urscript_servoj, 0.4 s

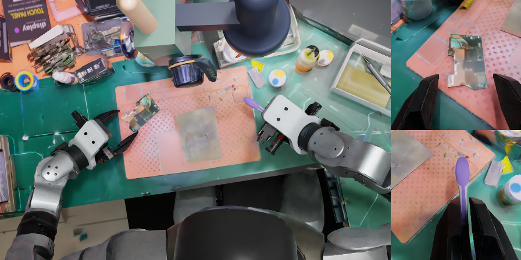R joints -21 -52 27 -46 63 61 -11, 207 -40 60, 41 59 -70, 81 -59 -2, 7. L joints 27 72 -5 2 -43 -18 -40, 192 235 28, 55 -60 -58, -75 -67 -2, 52. Camera 154 -12 865, 3 13 -99, 0 -99 -13
servoj([-0.3599, -0.9007, 0.4704, -0.8108, 1.0976, 1.0572, -0.1975]) # right
rq_move(233) # right
servoj([0.4763, 1.2633, -0.0835, 0.0370, -0.7549, -0.3224, -0.6992]) # left
rq_move(93) # left

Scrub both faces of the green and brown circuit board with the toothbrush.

rq_move(255) # right
servoj([0.4434, 1.2341, -0.1140, 0.0675, -0.7226, -0.3290, -0.7056]) # left
rq_move(96) # left
